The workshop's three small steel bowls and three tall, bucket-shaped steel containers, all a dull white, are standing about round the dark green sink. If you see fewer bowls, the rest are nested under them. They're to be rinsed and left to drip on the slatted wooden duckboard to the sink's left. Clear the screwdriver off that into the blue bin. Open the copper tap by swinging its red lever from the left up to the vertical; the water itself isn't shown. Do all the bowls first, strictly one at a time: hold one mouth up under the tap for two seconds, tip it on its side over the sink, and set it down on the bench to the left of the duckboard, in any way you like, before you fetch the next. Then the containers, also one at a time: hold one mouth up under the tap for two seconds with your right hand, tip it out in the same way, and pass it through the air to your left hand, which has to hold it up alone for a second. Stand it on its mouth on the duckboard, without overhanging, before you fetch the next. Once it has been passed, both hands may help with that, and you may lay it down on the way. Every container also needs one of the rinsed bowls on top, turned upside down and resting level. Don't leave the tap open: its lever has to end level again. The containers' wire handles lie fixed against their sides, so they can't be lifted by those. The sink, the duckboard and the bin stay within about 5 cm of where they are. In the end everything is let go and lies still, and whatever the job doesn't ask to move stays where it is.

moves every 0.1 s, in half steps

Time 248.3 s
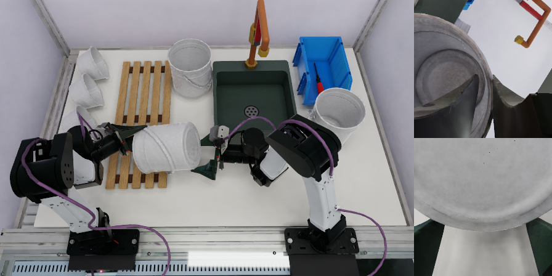C561 R483719356401506512512499599086 L450705373576517563475418552028

R500506496 L495502498501502513540
R510524502488502492500 L486480509515502524509
R514538507482504489500 L475468514523502540505
R514538507481506487500 L470462516527502549500
R513538505482504489500 L458468515523502555500
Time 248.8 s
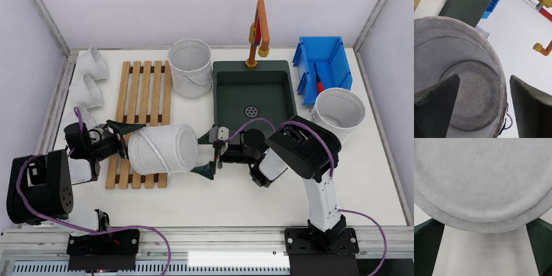C561 R482716355401503511511495599086 L449706371573529562490415551052

R512538501483504488500 L457480507516502559500
R509532500484502490500 L451484498512502559500
R505526497488502492500 L446478492512502559500
R504520498490502493500 L451468490504498551500
R501512497494502496500 L457460489496494544500
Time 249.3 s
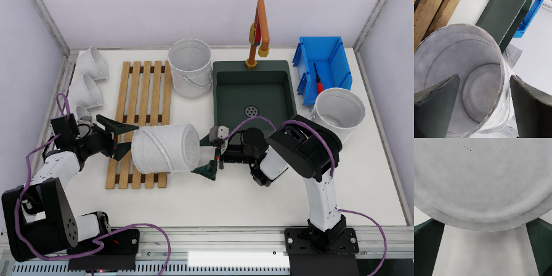C561 R484720355401507512512500599087 L442706369562549562517415550052

R502508499 L469452490481488531500
L476446491471482522500
L481442493464478517500
L485442491460474514500
L486446489459470510500
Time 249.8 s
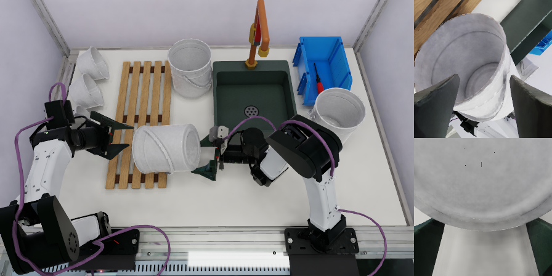C561 R484721355401508512512502599087 L438700364547572550527434570052

L484454490456466509500
L485462491458466509500
L484468494458466509500
L486472502469470505500
L486470504472468506500
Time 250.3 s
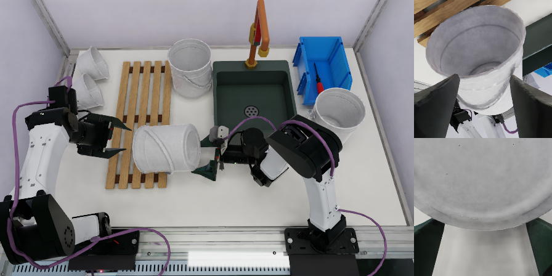C561 R484721355401509512513502599087 L437697359536588531522460589052

L486468504472468506500
L490466511478472506500
L491468518490476502500
L491474519500482500500
L493474523506484499500
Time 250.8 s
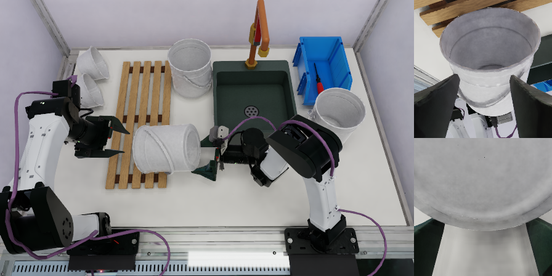C561 R484721355401509512513502599087 L436697357531593519516475596052

L494470529511486499500
L495470533513488499500
L496472530513490499500
L497480523511492499500
L499488516509496500500
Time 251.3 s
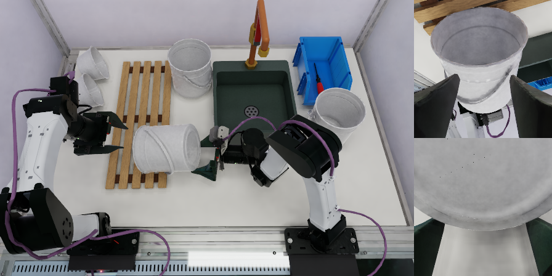C561 R484721355401509512513502599087 L436694359530593522511473596052

L499492512506498499500
L499494507506500499500
L500494504
L503496501
L502498499
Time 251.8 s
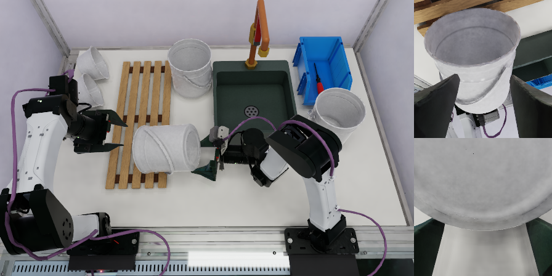C561 R484721355401508512513502599087 L436694361529592525510471595052

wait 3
L503500497
L503500497
L503500497
hold
hold
R489482501 L501502497498502501535
R479466503 L499504498498502501535
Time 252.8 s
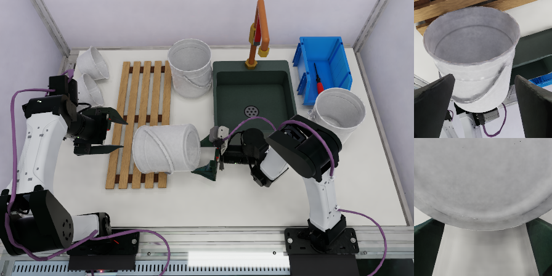C561 R484721355401509513513502599087 L436693361530592526510470595074

R467450504 L498504501498502501524
R459434508 L496504502
R450426510 L496506502
R448430511 L497506503
R450442510497500493500 L497506503
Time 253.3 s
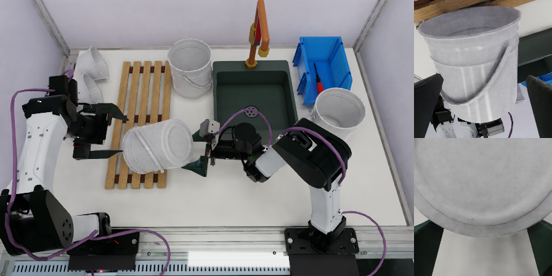C561 R476711356401507512512499599087 L436693360530592526511470595087

R452452511494500487500 L496508506
R452456511492500473500 L496508506
R452460511491500462500 L494508507
R453468508491502451500 L494510507
R458480504489502443500 L495510509
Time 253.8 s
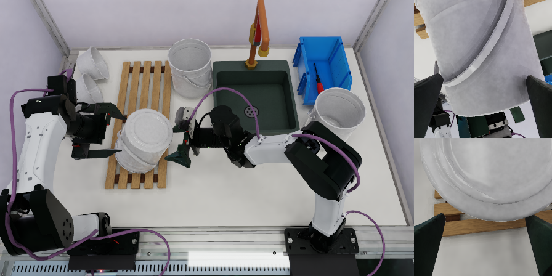C561 R465703359403521513513500599087 L434693361528592527510470595087

R473492499491502447500 L498510505
R484492490491498458500 L502510504
R504490480496494473500 L489520505496504495500
R517486479498492486500 L478528506496504495500
R527480477497492493500 L466538507496506495500
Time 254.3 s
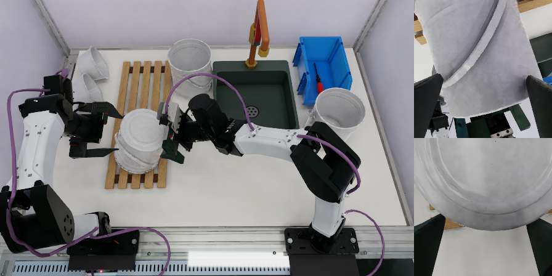C561 R463703360410541514515500599087 L431695363528592527509469595087

R533470480497494497500 L455546508495504498500
R531466486 L469540504497504497500
R535474490 L475542503497506497500
R539488489496496495500 L482542499496508495500
R541496490494496492500 L480544500494506496500
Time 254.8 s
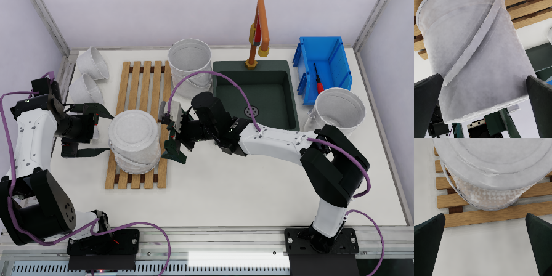C561 R464698358409539512513499599087 L424698365527592529509468594087

R539498493495498494500 L487540495493504494500
R535492495496498495500 L492536493493506494500
R535494495494498496500 L496532491493506494500
R534494493494498496500 L496534491493506494500
R535492495494500496500 L496534491493504494500
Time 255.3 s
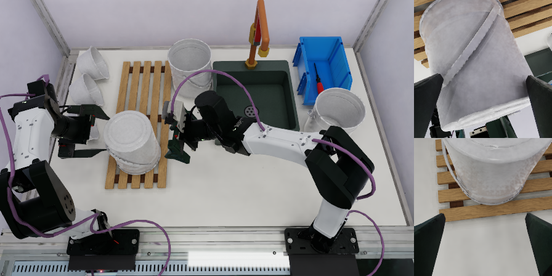C561 R467698357409540512512499599087 L421702366528592528510468594087

R534492493496500495500 L494534492493502494500
R534492493496500495500 L490534493491502495500
R532494494496498495500 L490532493492502497500
R529498496494500496500 L493528494494500496500
R527500496494500496500 L496522495
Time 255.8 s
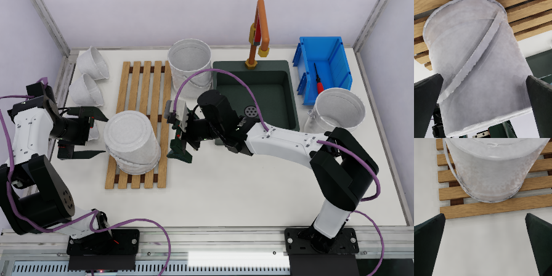C561 R468696357409540512512499599087 L420704366529592527511469594087

R524502495494500496500 L497520495
R524500495494498496500 L499518494495500498500
R522498496494500496500 L498520492495500498500
R521498497494500496500 L499518494495500498500
R514498496 L500512496
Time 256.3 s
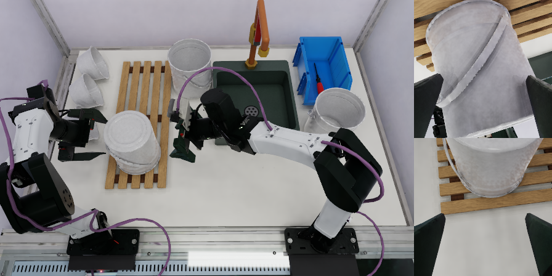C561 R470696357410541512513500599087 L419706365530592526511470595087

R506502495 L499504498
R503506497
R500504500
hold
hold
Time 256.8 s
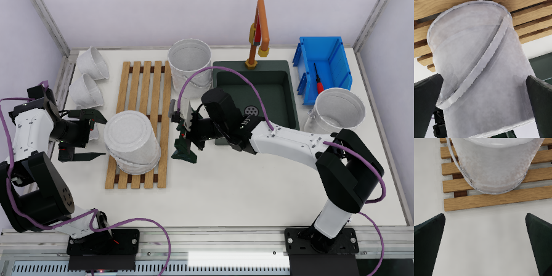C561 R471696356410542510512502599087 L419707365530592525511470595087

hold
R528496507500510500460 L489476496506508504500
R557492513498518496460 L480454494513514509500
R582488520496528495461 L470434492519520513500
R591476524497532497488 L477420489525526517500
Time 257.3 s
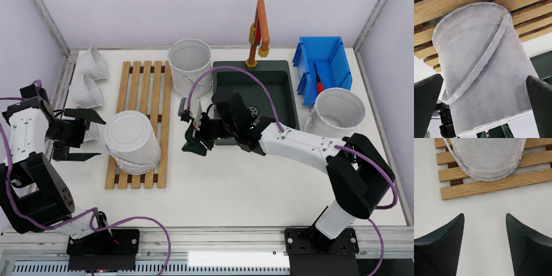C561 R480696357411544516519502598041 L416703365529592528516467593087

R592478523496536495492 L487418482527528521500
R593490521490536493500 L498424472524530520500
R592498519488538492500 L510434465524530520500
R594502518487538491500 L517442461524528520500
R595504515487538491500 L525448458525528521500
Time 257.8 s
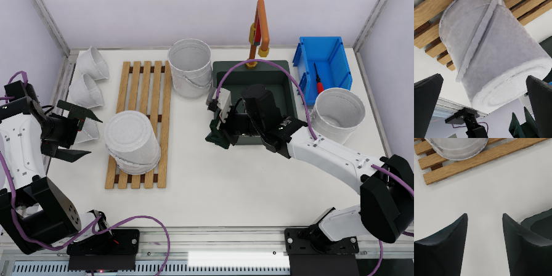C561 R496691361416545531536503593037 L415693361524590536533457584087

R595502515487538491500 L535458453523528520500
R598502516488538492500 L545474449520528519500
R597504515486536493500 L551486448517528518500
R599506514486536493500 L550492451518526520500
R596506513486536493500 L548494456519524522500
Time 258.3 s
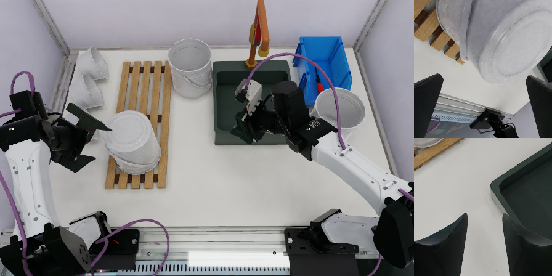C561 R516688364426549547556505582037 L425687351522585548553449568087

R595508511486536493500 L545496459520522524500
R595508509486536493500 L542502467522520523500
R595506511486536493500 L536504477523518522500
R595506511486536493500 L531504486525514521500
R595504511486536493500 L524504495527512521500
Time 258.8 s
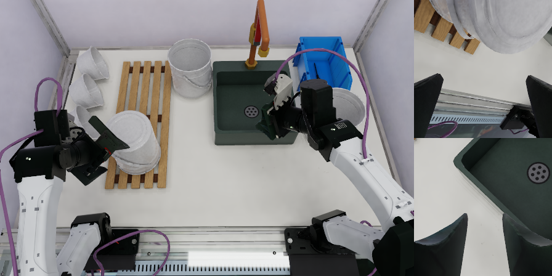C561 R533686367438552558571507570037 L435688342522582553569448550087

R594500514487536495500 L521506503531510519500
R593492514489536496500 L518506509531508519500
R592484519493534494500 L513508518533508518500
R592476522496534495500 L509508524533506520500
R591468524497534495500 L504508529535506519500
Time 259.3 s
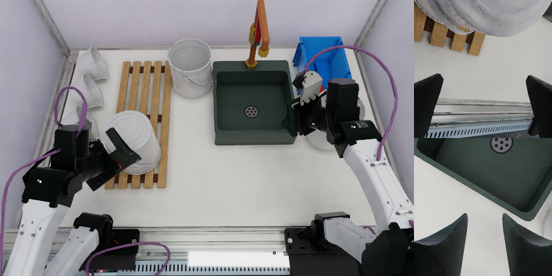C561 R553687369455558567587511549037 L441693339523575562582451529087

R593470525497532495500 L502508532536506521500
R593472525497532495500 L497508537536506521500
R593478525497532493500 L493510538537508523500
R593484525493532494500 L492512539538510524500
R593488525492532493500 L492512539538512524500
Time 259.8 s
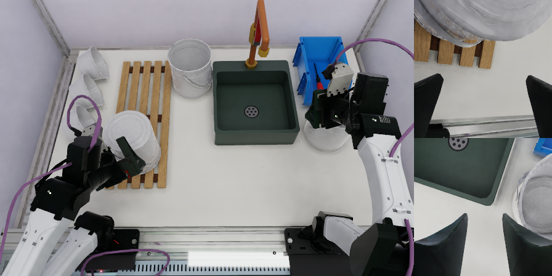C561 R571684372471561574595510529037 L442700340521569569590458515087

R597486528492532493500 L492514539537514527500
R598488527492532493500 L490516540537514527500
R600490526492532493500 L490516540536514530500
R600492526492532493500 L488516541535514528500
R599494525491532491500 L488516541536514530500
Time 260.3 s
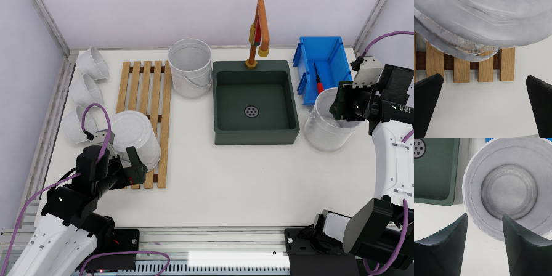C561 R587683375486565575599510511037 L441708342519564574596471501087

R599496525491532491500 L487516539536514530500
R597498524491530491500 L489512538535514528500
R575496518494524492500 L492498535530510521500
R565496516494522492500 L494494534528506518500
R556496516494518492500 L493490532525504515500
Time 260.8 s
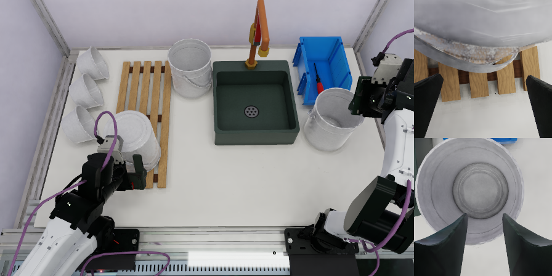C561 R602685377500569572600507493037 L439716345518559579598487488087

R557494518495518494500 L494494529524504513500
R554496517495518494500 L495492527521504512500
R546496514496516495500 L496488524522502510500
R539494513497514495500 L496486524519500509500
R535494513497512495500 L496486524519500507500
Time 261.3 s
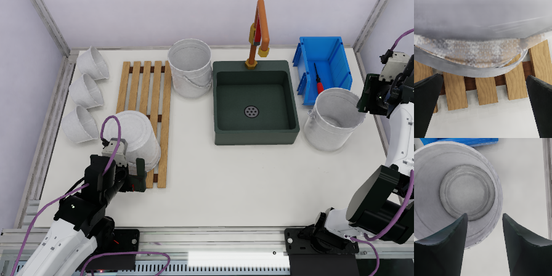C561 R609686379506571570599504487037 L438720346517557580598495483087

R535494513498512496500 L497486521518500505500
R535494513498512496500 L497488521516500506500
R535492515498512496500 L497486521516500506500
R528492513498510496500 L498482521515498504500
R521490512498508496500 L498480519514496502500
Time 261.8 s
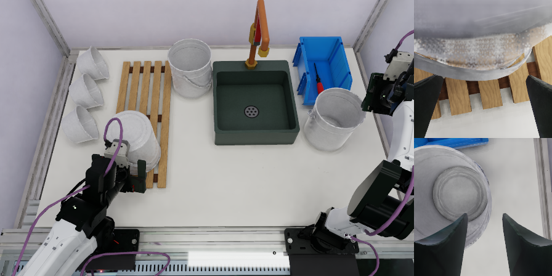C561 R612686379509572569599503483037 L438721347517555581598499480087

R516490510499508498500 L499480518513496500500
R516492510499508498500 L499482516513496499500
R516492510499506498500 L499482516513496499500
R514492511501506497500 L500482513511496499500
R513492509501506497500 L501484511508496498500
